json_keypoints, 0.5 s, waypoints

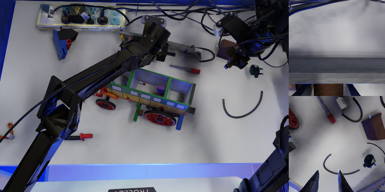R 374 -290 194, 13 12 -98, 65 -76 -1, 28. L 508 -77 43, 62 -17 -76, -27 -96 0, 45. Camera -4 10 856, 38 -7 -92, -4 -100 6
{"right": {"points": [357.8, -304.9, 311.9, 358.2, -272.2, 194.0, 389.2, -308.4, 193.7]}, "left": {"points": [433.3, -56.5, 134.6, 499.2, -108.6, 43.0, 516.7, -45.9, 43.0]}}

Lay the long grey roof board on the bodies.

{"right": {"points": [357.8, -305.0, 312.0, 358.0, -272.1, 194.1, 389.2, -308.6, 193.7]}, "left": {"points": [437.6, -57.3, 129.2, 502.6, -110.3, 37.4, 520.3, -47.4, 36.9]}}
